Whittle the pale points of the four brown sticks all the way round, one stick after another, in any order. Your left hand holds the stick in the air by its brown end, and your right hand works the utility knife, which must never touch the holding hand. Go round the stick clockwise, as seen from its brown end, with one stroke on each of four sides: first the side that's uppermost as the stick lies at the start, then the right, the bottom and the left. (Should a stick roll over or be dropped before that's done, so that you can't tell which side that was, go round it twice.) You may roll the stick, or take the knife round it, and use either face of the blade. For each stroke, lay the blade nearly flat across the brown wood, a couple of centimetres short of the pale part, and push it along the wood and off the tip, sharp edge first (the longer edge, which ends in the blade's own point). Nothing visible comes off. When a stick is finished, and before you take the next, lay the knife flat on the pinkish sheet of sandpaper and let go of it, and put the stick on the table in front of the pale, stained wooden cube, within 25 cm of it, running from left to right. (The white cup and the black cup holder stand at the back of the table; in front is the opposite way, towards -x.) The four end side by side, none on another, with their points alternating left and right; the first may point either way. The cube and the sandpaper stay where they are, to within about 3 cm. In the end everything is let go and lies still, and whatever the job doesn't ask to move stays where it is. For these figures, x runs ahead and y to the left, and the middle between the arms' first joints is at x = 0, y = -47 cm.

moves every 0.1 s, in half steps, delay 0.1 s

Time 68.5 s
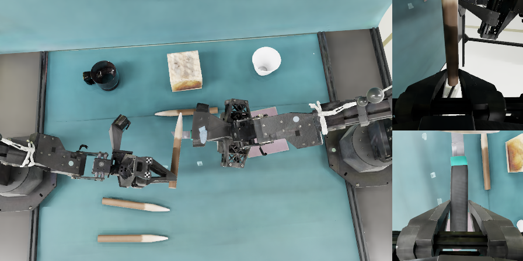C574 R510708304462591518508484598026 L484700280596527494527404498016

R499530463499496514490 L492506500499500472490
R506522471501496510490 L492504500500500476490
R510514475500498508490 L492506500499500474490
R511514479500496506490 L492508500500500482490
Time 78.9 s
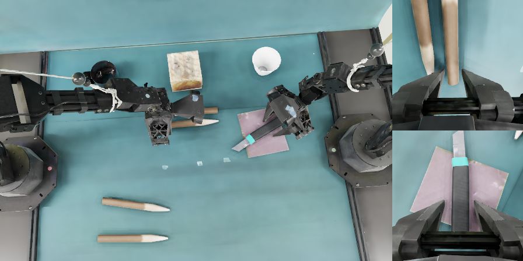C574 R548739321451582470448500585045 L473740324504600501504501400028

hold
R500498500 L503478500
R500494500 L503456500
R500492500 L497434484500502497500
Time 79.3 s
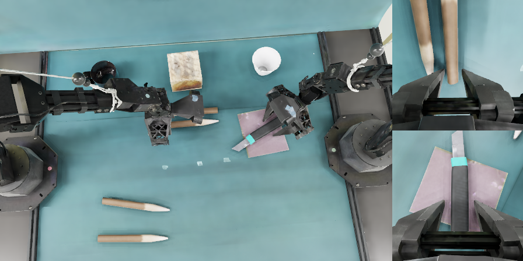C574 R548739321451582471448500585045 L472739323503600500504500400028

R500490500 L490422468502504496500
R499492501 L489442467
R499492501 L478460452500506500500
R499490501 L468468437500506500500
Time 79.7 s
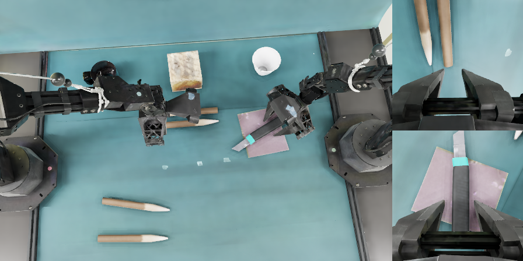C574 R548738321452582470447500585045 L470729319504600500503500400028

R497490503 L472474445
R497490503 L472478439500506500500
R498490504 L464486433
R498490504 L468488443
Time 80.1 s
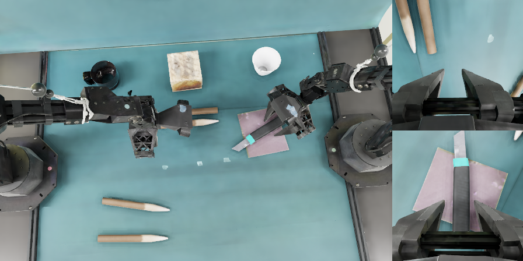C574 R548737321452582470447500585045 L464725309504600500501500400028

R497490506 L466492439500506500500
R497490506 L462496434500506500500
R497490506 L472498448
R497490506 L472500445501506501500
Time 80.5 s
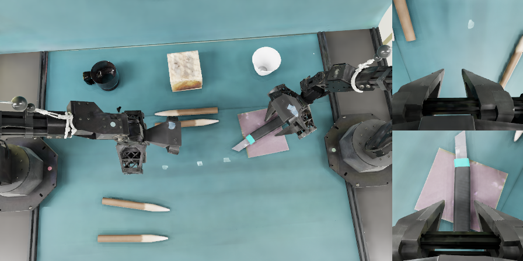C574 R549737320452582470447500585045 L459723299504600500498500400028

R497490506 L468504443500506503500
R497488508 L464506436500508503500
R498488507 L462508434500508503500
R497486508 L465510440500506500500
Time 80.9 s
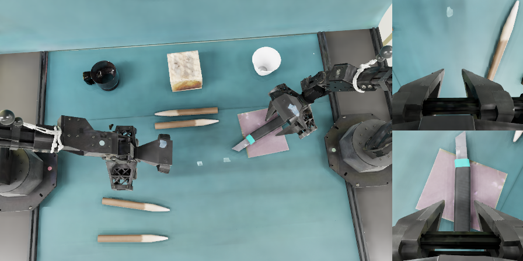C574 R549736320452582470447500585045 L453724290503600500496500400028

R497486508 L468512443500506500500
R497486508 L470512449500508503500
R497488511 L470514452500508503500
R497488511 L473516455500506503500
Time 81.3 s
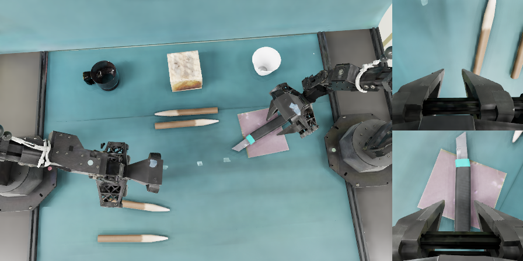C574 R550735320452582470447500585045 L448725281503600500492500400028

R497488511 L474518456500506503500
R495486510 L475520460500506503500
R495486510 L476520465501506501500
R494488511 L481516476
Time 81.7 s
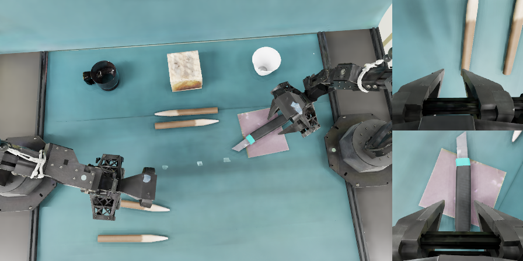C574 R550734321452582470447501585045 L445727274503600500490500401028

R495488512 L485516481500504503500
R494488511 L487516485500504503500
R494488511501500504500 L488518484
R494490511 L489518488500504503500
